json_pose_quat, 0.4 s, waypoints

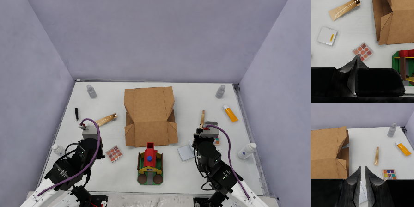R 271 -210 256, 99 -3 -17, -3 -100 -2, 7. L 219 228 196, 83 -1 -55, 1 -100 4, 0. Camera -86 -35 980, 56 2 -83, 2 -100 -1
{"right": {"position": [0.271, -0.210, 0.256], "rotation": [0.003, 0.764, -0.020, 0.644], "gripper": 0.007}, "left": {"position": [0.219, 0.228, 0.196], "rotation": [0.015, 0.881, 0.014, 0.473], "gripper": 0.000}}

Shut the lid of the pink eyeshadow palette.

{"right": {"position": [0.259, -0.209, 0.210], "rotation": [0.022, 0.760, -0.068, 0.646], "gripper": 0.000}, "left": {"position": [0.210, 0.211, 0.145], "rotation": [0.011, 0.892, 0.024, 0.452]}}
